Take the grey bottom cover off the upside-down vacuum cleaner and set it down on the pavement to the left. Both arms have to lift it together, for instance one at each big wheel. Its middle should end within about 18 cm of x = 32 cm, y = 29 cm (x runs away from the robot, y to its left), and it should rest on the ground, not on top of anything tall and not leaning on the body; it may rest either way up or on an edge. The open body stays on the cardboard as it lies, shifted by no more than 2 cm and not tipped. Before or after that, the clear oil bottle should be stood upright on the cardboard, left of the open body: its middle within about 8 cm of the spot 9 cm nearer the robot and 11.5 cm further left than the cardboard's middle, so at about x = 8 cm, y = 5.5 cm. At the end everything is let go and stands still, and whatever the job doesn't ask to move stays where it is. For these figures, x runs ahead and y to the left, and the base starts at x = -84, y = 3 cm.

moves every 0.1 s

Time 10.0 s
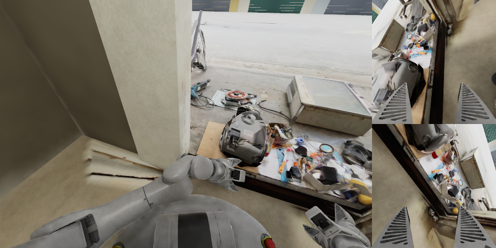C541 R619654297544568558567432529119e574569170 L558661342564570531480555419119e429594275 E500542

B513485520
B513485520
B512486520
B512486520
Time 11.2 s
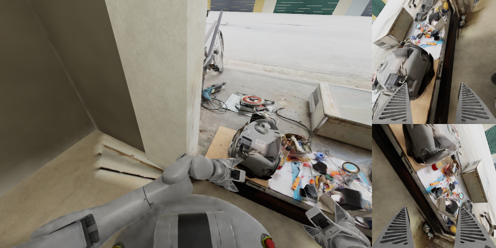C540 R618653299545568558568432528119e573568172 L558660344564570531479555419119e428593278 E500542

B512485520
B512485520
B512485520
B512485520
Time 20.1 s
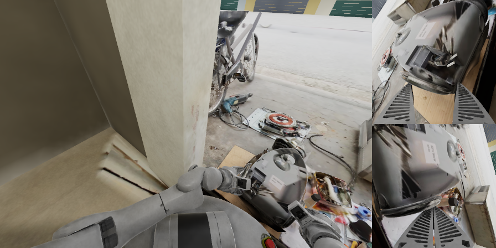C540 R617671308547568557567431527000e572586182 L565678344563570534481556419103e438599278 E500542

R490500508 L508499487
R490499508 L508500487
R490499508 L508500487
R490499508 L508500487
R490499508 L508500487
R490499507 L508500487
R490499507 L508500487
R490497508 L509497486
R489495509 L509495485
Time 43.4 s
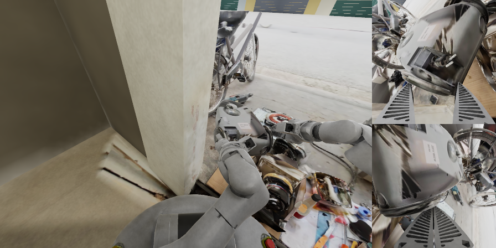C540 R605638392487566574519428567000e610592244 L544645374515563576552561440104e474602260 E500542

R476506509498493501500 L516501499499501497500e503497504
R474505512498492501500 L514502501500500497500
R475504512499492500500 L515501502500501497500
R475505511499492500500 L515500502500501497500
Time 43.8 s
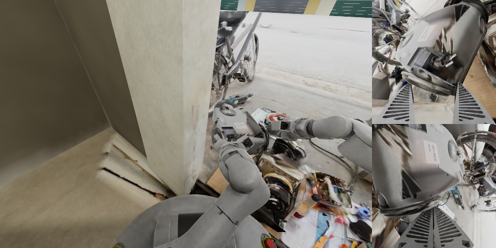C540 R601640396484568572514429569000e610591250 L542648376511563577555560442104e475601260 E500542

R477505511499493500500 L517500502500501497500
R479502508499494501500 L519498500500502497500
R480505506499494501500 L519501500500503496500e500498504
R478509507499493500500 L518504501500502496500e499499505
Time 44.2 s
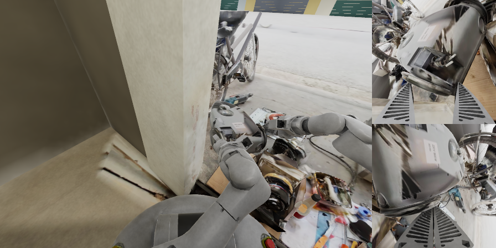C540 R600642400483569571510430571000e610591255 L541649377509563577557560444104e477601261 E500542

R476510509498493500500 L515505502500502497500
R476509509498493500500 L515504502500501497500
R477508509499493500500 L517504503500501496500
R478509509499493500500 L518504502500502496500
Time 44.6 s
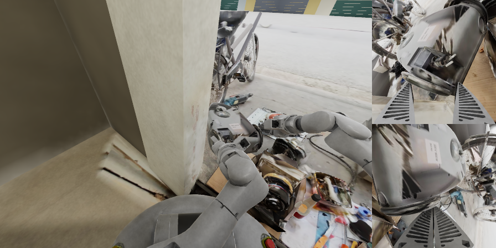C540 R597646404481571568505431573000e608591261 L540653379506564577560559446104e477600262 E500542

R479507506499494500500 L519501501501502496500e499498507
R480507505499495500500 L519502501501502496500e498498508
R478511504498495500500 L515504502500502497500
R477514505498494500500 L515507502500502497500
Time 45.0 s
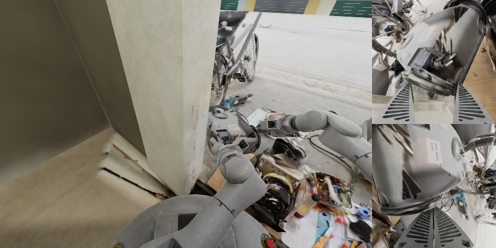C540 R596650407482573566501433574000e606591265 L539657379505564577561559447104e476600263 E500542

R478513506499494500500 L517506503500502497500
R479512506499495500500 L518506502500502496500
R479512506498495500500 L518506502500502496500e497499508
R480508505499495501500 L518502502501503496500e495499510
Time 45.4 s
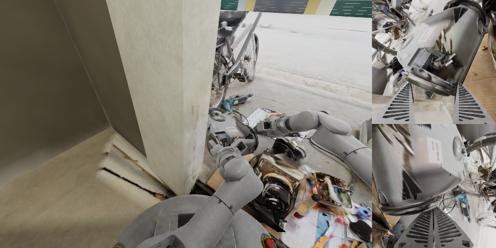C540 R595654409482574564498434575000e604591269 L539661380504565576563558447104e476599264 E500542

R479509504499495501500 L515502503501503497500
R478513503499495500500 L515506502500502496500
R479514503498495500500 L517508502500502496500
R479513504498496500500 L517506502500502496500
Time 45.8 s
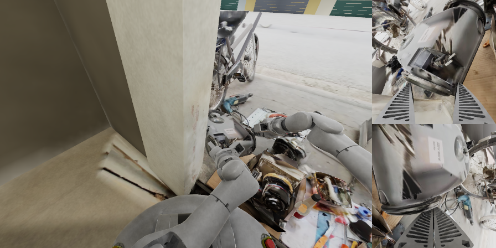C540 R593659411483576562494436577000e601591273 L538666381504565576563557448104e475599266 E500542

R480513504499496500500 L517506502500502496500e496498511
R480513504499496500500 L517506502500502495500e494497512
R479514503498495500500 L514506504501502497500
R478514503498495500500 L514506503501502497500
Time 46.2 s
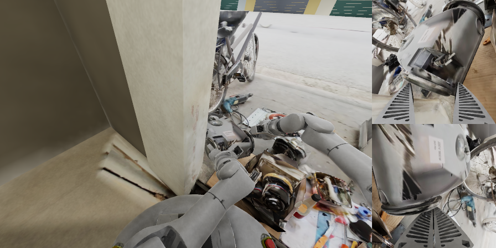C540 R593665412484578560492438578000e598591276 L538671381504566575564556447104e474599269 E500542

R480514503499496500500 L516507502500502496500
R480514503499496500500 L517507503500502495500e496497511
R481515502499496500500 L517507503500502495500e495496512
R480514502499496500500 L514505505501502496500
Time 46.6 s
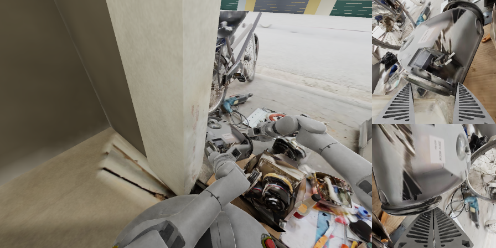C540 R592671413486580559489440579000e596591279 L538677382504567574565555447104e472598271 E500542

R480513502498496500500 L515504504501502496500
R480513501498496500500 L515504503501502496500
R481511502499496501500 L516502503501502496500
R481510501499496501500 L516502502500502496500e498495512
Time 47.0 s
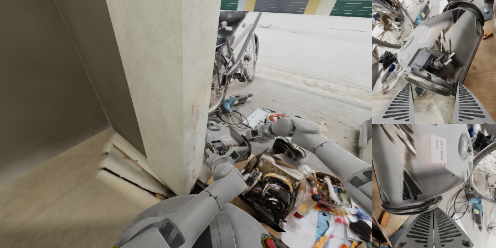C540 R592676414488581557487442580000e593591282 L537682382505568574565554446104e472597273 E500542

R482507501499497501500 L517499502500502496500e497494513
R480506501500497501500 L513497505501502497500
R480507501500497501500 L514498503501501496500
R482509500499497501500 L517499501501502496500
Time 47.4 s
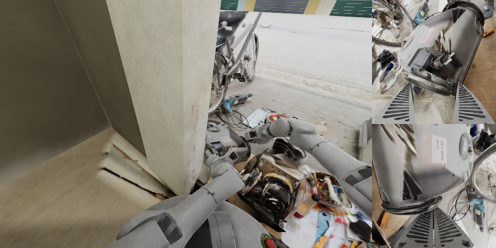C540 R592678414489582556486443581000e591591283 L537684382504568573565554446104e471596276 E500542

R482508501499497501500 L517498502501502496500
R482506501500497501500 L517497503501502496500e498495509
R482505501500497502500 L517497502501501495500e498495510
R481505501500497502500 L515496504501502496500
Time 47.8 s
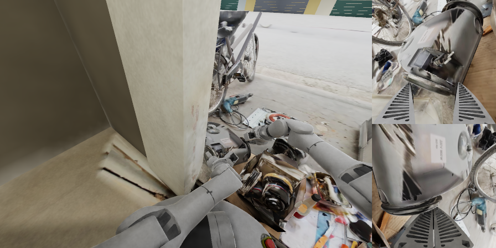C540 R592680414490583556486444581000e590591285 L537687382505569572565553446104e471595278 E500542

R481506500499496502500 L515495505502502496500
R482506500499496501500 L516495504502502496500
R483506500499497501500 L516495503501502496500
R482506500499497501500 L516495503501501496500
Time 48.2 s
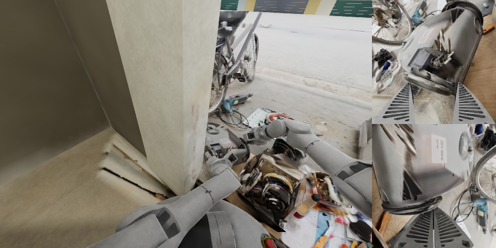C540 R591682414490583555485445582000e588591286 L537688382505569572565553445104e470594279 E500542

R483506499500497501500 L517496502501501496500
R483506500500497501500 L517495503501501496500e500494509
R483506500500497501500 L517495503501502496500e498494510
R482506500499497502500 L514495505502502496500
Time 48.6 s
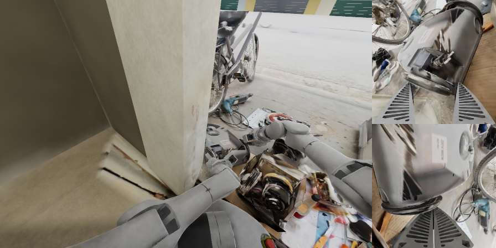C540 R592684414491584554484445582000e587591287 L537690382505569572565552445104e471593281 E500542

R481504501500497502500 L515494505502501496500
R481503500500497502500 L515493503501501496500
R483502499500497502500 L516491503501502496500
R483502499500497502500 L516491502501502496500
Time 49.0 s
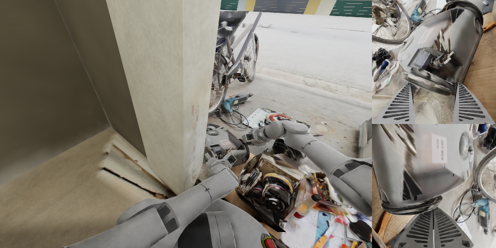C540 R591684415491584554484445582000e587590288 L537691382505569572565552445104e471592282 E500542

R483502499500497502500 L516491502501501496500
R483502499499497502500 L516491502501501496500
R483502498499497502500 L516491502501501496500
R482502498500497502500 L516491502501501496500
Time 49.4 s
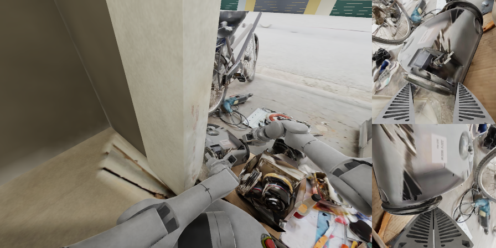C540 R591684415491584554484445582000e587590288 L537691382505569572565552445104e470592282 E500542

R482502498500497502500 L516491502501501496500
R483503498500497502500 L516492502501502496500
R483503499500497502500 L516491502501502496500
R483503498500497502500 L517491502501501496500
